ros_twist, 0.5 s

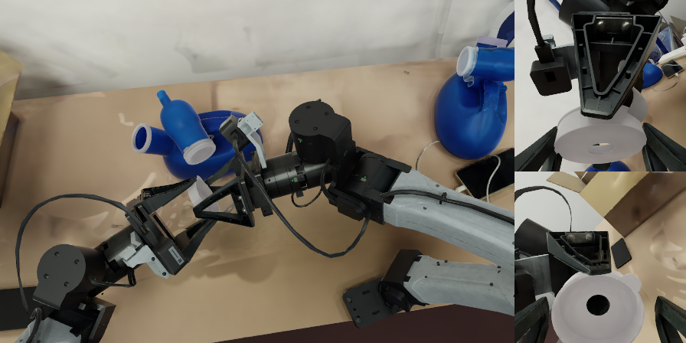R 216 -21 265, 15 96 -22, 66 -26 -71, 83. L 213 -7 265, 22 -97 15, -75 -26 -61, 62. Camera 3 1 803, 38 -17 -91, -36 -93 3

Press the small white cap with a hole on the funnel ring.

right_twist: {linear: {x: -0.001, y: -0.047, z: 0.006}, angular: {x: -0.03, y: 0.00, z: 0.01}}
right_gripper: {position: 0.084}
left_twist: {linear: {x: 0.010, y: 0.045, z: -0.014}, angular: {x: 0.13, y: 0.01, z: 0.02}}
left_gripper: {position: 0.021}
